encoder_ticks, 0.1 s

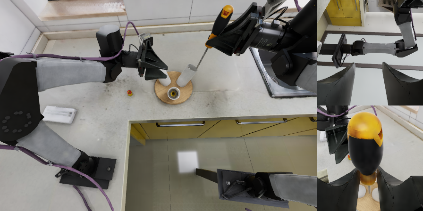R joints 7 92 64 30 -65 8, 392 -103 290, 31 95 1, 95 -30 -10, 24. L joints -16 107 60 33 73 -77, 330 36 210, 0 -100 -7, 1 -7 100, 42. Camera 47 9 555, 40 8 -91, 10 -99 -5
2129,3090,2772,2391,1307,2138,24,1871,3263,2728,2425,2884,1167,42

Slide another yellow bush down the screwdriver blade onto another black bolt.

2101,3111,2773,2417,1409,2231,0,1897,3288,2789,2352,2815,1163,44
